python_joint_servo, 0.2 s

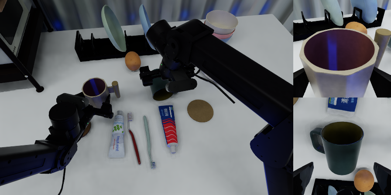R joints 28 129 125 -68 7 -159, 456 -94 123, 34 4 -94, -11 99 0, 88. L joints -20 105 40 50 0 0, 446 137 82, 89 -35 -29, -37 -93 0, 80. Camera 82 15 598, 54 -7 -84, -14 -99 0
right.servo_j([0.485, 2.246, 2.177, -1.195, 0.118, -2.774])
right.gripper.move(0.088)
left.servo_j([-0.353, 1.833, 0.703, 0.874, -0.004, 0.002])
left.gripper.move(0.080)

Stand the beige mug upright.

right.servo_j([0.485, 2.246, 2.178, -1.196, 0.118, -2.775])
left.servo_j([-0.355, 1.833, 0.701, 0.877, -0.007, 0.002])
left.gripper.move(0.039)
